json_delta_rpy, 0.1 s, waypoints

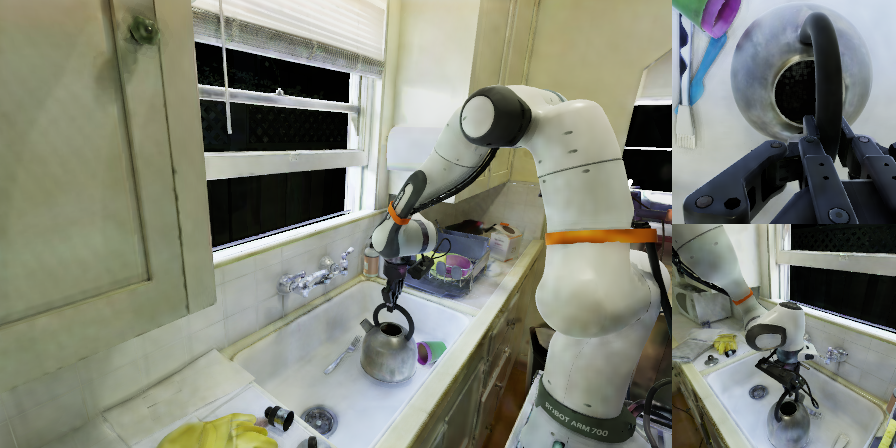R 494 -195 76, 1 1 -100, -16 99 1, 18. Camera 5 631 621, 64 -72 -28, -74 -67 2

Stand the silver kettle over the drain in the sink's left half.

{"arm": {"position": {"x": -7.6, "y": -0.1, "z": 22.6}, "rotation": {"roll": -0.5, "pitch": 0.8, "yaw": -0.4}, "grip": 0.01}}
